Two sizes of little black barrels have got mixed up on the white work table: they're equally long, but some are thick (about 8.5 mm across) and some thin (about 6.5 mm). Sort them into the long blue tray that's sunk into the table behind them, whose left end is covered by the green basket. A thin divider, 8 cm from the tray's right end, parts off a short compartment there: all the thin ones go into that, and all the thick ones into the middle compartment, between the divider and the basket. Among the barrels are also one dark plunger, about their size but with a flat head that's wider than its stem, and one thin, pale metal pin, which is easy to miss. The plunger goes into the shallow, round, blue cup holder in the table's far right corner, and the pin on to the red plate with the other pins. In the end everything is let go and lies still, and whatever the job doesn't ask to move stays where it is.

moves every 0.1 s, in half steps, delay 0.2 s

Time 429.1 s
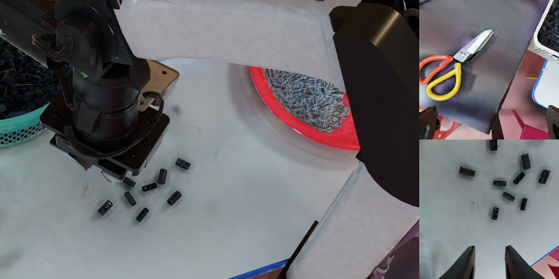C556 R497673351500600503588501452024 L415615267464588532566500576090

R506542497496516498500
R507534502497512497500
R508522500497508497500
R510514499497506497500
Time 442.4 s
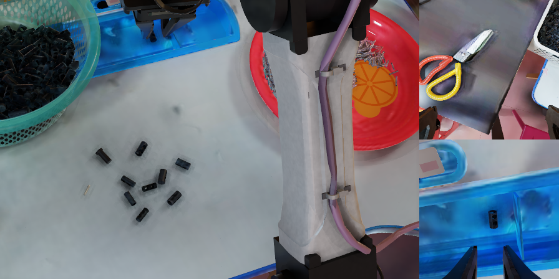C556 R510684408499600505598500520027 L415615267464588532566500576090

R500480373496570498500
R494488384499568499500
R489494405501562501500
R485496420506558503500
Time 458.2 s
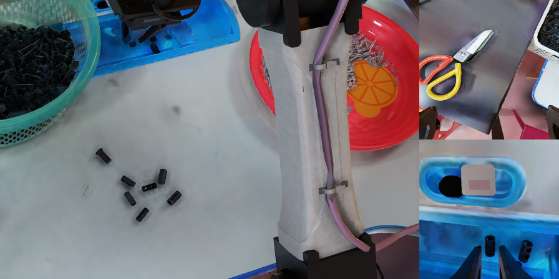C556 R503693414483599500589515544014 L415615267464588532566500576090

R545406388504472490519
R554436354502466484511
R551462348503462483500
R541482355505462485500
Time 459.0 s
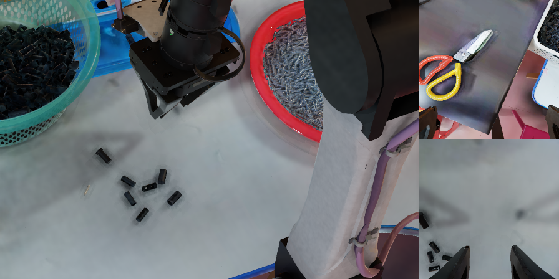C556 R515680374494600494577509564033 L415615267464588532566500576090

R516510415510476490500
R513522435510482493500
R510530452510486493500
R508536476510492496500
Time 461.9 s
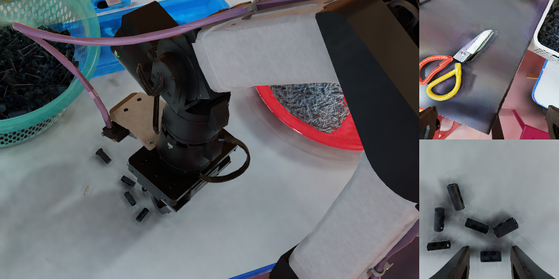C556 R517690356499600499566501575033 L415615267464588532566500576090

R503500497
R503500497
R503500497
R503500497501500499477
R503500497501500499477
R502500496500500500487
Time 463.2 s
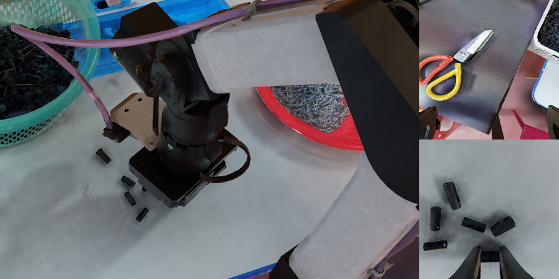C556 R518689355501600499566499575015 L415615267464588532566500576090

R485374551498510507500
R486372572493516507500
R485406597489516505500
R483442613483512505500
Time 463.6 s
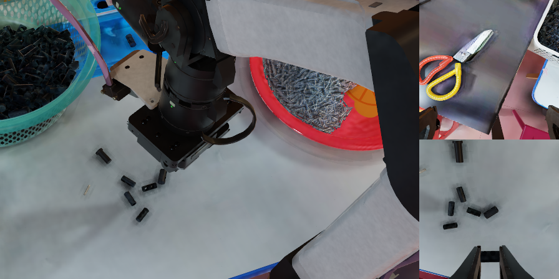C556 R515671364497600504570500571015 L415615267464588532566500576090

R480476621483510505500
R474490630484510507500
R470502628488510508500
R470514628491510511500
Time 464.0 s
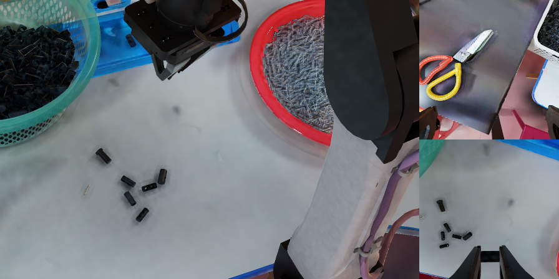C556 R512665386495600498577505564015 L415615267464588532566500576090

R476542603491510511500
R481562584491508511500
R486578552493508510500
R486584538496508510500
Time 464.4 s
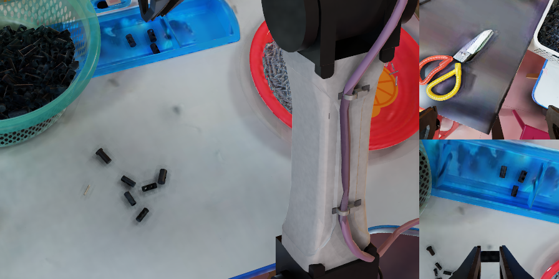C556 R508671405492600495581509558015 L415615267464588532566500576090

R490576527500508511500
R492576521501508510500
R495568515500508508500
R495560515501506507500
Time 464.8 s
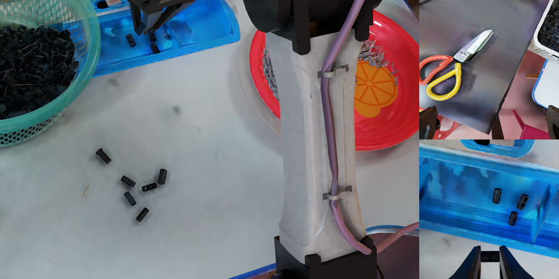C556 R507684409490599493582513556015 L415615267464588532566500576090

R493546513501504507500
R491536508501502507500
R493524507
R494516506
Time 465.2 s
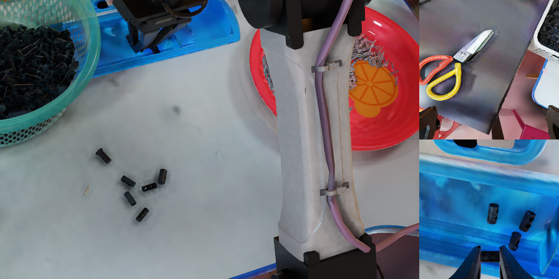C556 R506691409488599493583513555015 L415615267464588532566500576090

R496512504
R496510501
R497510500
R499510499
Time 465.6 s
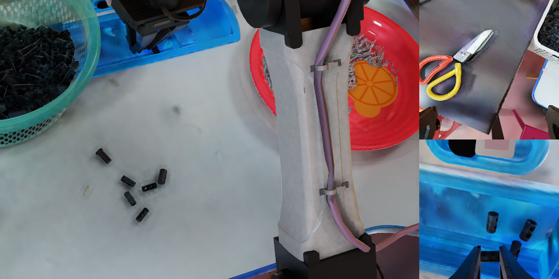C556 R506692410487599495583513555015 L415615267464588532566500576090

R499510499
R499510499
R499512499
R499512499
R499510499
R500506500
R500506500
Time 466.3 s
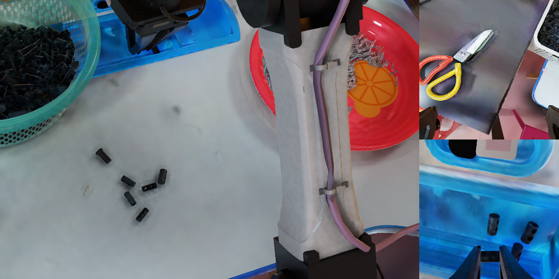C556 R506693410487599494582514555015 L415615267464588532566500576090

R500506500
R500506500
R500506500
R500504500
R501502501
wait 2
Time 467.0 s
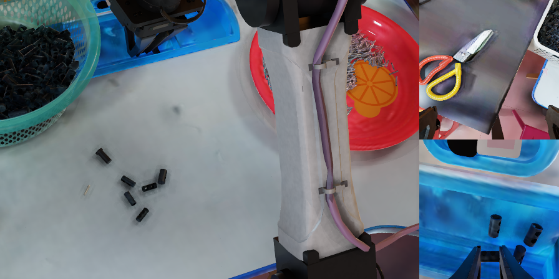C556 R505693410486599493583515554015 L415615267464588532566500576090

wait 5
R499500501501500499514
R499500501501500499508
hold
hold
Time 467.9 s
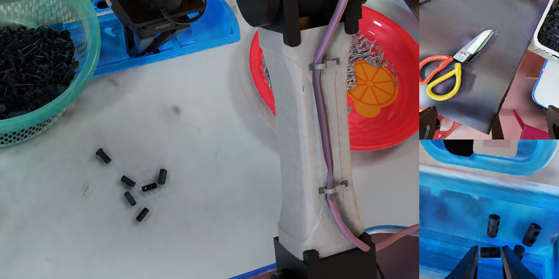C556 R506693410486599493583516554025 L415615267464588532566500576090

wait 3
R499482499
R497464497500498500500
R497422494500492497500
R497380491503488497500
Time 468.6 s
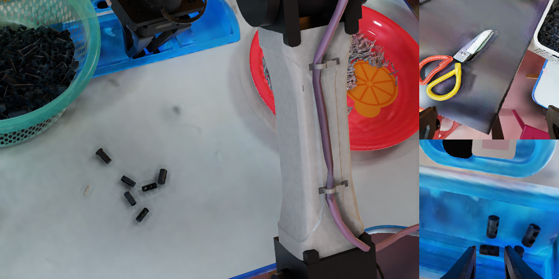C556 R506693410486599493583516554023 L415615267464588532566500576090

R501348463506482494507
R503328428507476493507
R507352380506472492500
R513392346504470490500
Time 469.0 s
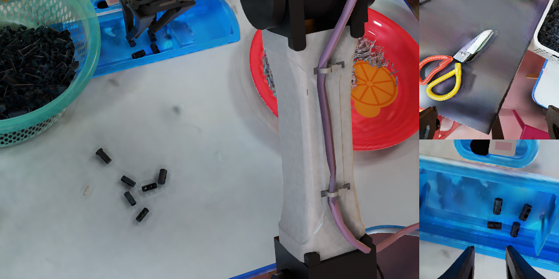C556 R505677408488599494581513557029 L415615267464588532566500576090

R522446321500470489500
R521472325503470489500
R519490338506472492500
R513498352511474495500
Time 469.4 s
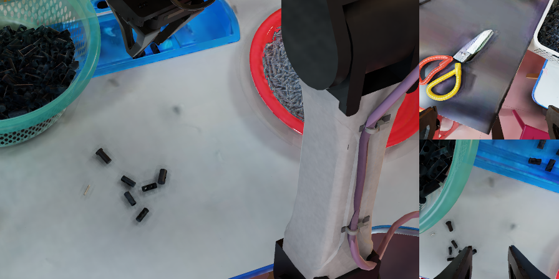C556 R507665381494600493572509569029 L415615267464588532566500576090

R510518374513480496500
R508536390514484497500
R506558425513488499500
R501574452511490500500
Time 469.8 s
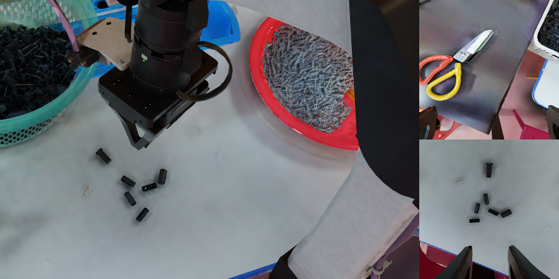C556 R509669355499600494561506579029 L415615267464588532566500576090

R496574484514492503500
R490572501514492506500
R486562511513494505500
R486554514510496504500
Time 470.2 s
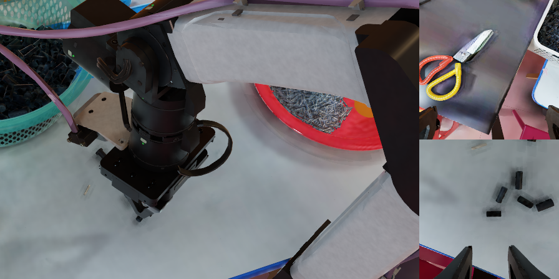C556 R511681347502600495556503583029 L415615267464588532566500576090

R488540514508498506500
R493528513508500506500
R496516510507500504500
R497506508506500503500
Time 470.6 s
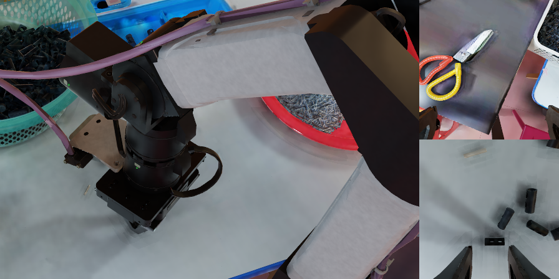C556 R510689348501600497555502583029 L415615267464588532566500576090

R500502506
hold
R504502499
R504500499
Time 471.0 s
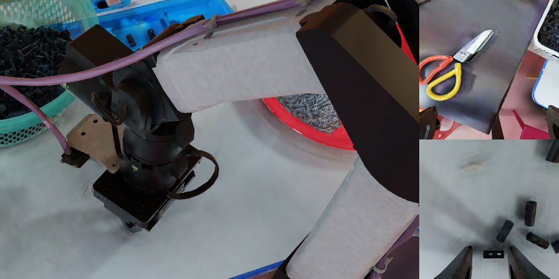C556 R508690349500600499555501583029 L415615267464588532566500576090

R506500497
R507500499
R507500499
R507502499
R507500499
R507500499
R507500499
R507500499
R506500497
R506500497
R504500499
R504500499
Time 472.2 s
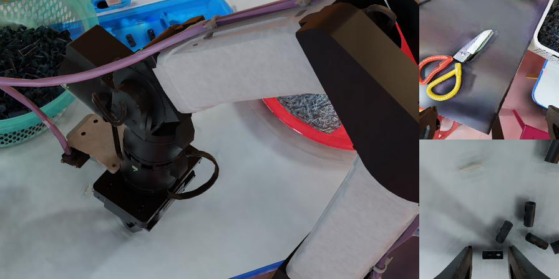C556 R509690349500600499555501583029 L415615267464588532566500576090

R504500499501500499481
R504500499501500499481
R504500499500500500489
R503500497
R503500497
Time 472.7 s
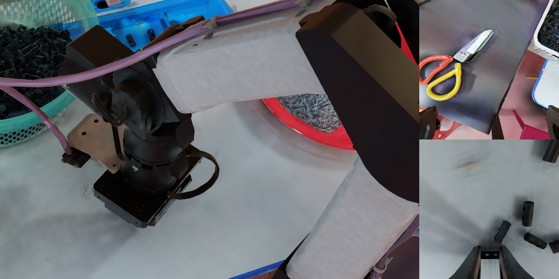C556 R509690349500600500555500583014 L415615267464588532566500576090

R503500497
R504486499500500500506
R504472502
R508444523500506500500
R510418548503510503500
R515418594504518504500
R527434618501522501500
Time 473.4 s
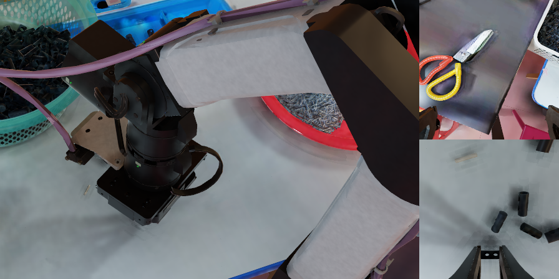C556 R510685352501600499559500581014 L415615267464588532566500576090

R537460631499522499500
R538478632496520496500
R535488632497518497500
R532488638499520499500
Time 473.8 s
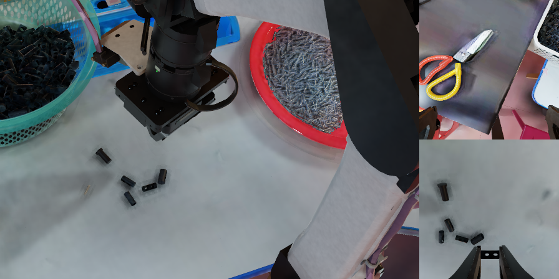C556 R514677375499600501573500569014 L415615267464588532566500576090

R531494634500520500500
R530498629500520500500
R529506614497518500500
R527512604497516500500
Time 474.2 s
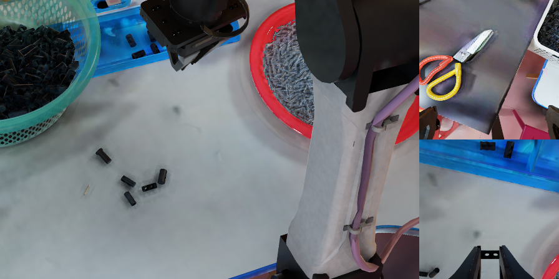C556 R519677399499600502582499557014 L415615267464588532566500576090

R524528583497516500500
R518540565497516500500
R512550541497514500500
R508554528500512500500
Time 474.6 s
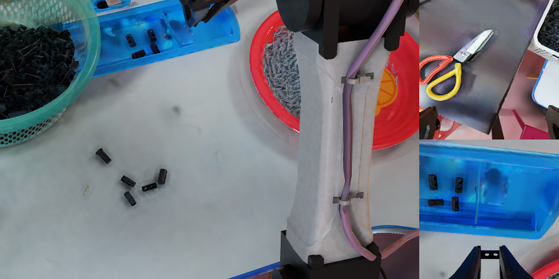C556 R523682415499600502587500549015 L415615267464588532566500576090

R504548518501508501500
R502542517504506502500
R500536511
R497532506
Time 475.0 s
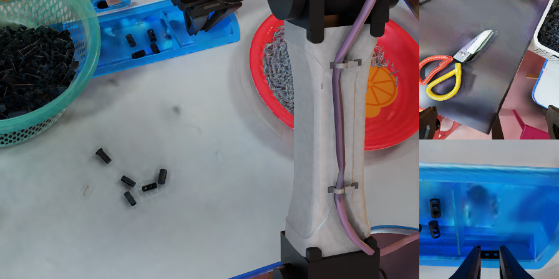C556 R523690418500600501589500546015 L415615267464588532566500576090

R497522503
R499514501
R500510500
R499508499
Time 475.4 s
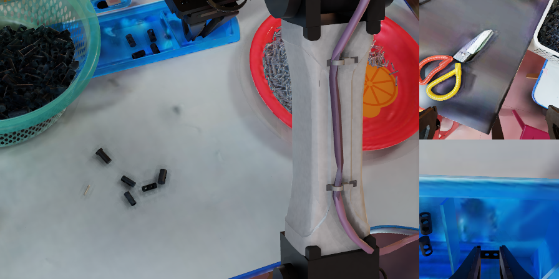C556 R523693418500600501590500545015 L415615267464588532566500576090

R500508497
R500508497
R500508497
R500508497
R500508497
R500508497
R500506497
R500504497
